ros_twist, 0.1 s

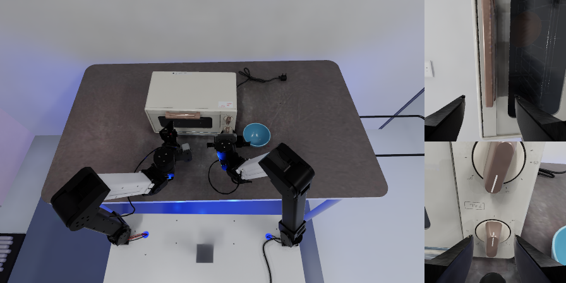R 403 -91 82, 96 -2 -30, 0 -100 5, 39. L 359 126 186, 100 -2 -4, -4 1 -100, 50. Camera -128 -34 917, 50 1 -86, 1 -100 -1

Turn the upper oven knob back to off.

right_twist: {linear: {x: -0.029, y: 0.002, z: 0.145}, angular: {x: 0.53, y: -0.36, z: -0.13}}
right_gripper: {position: 0.040}
left_twist: {linear: {x: 0.000, y: 0.000, z: 0.000}, angular: {x: 0.00, y: 0.00, z: 0.00}}
left_gripper: {position: 0.050}
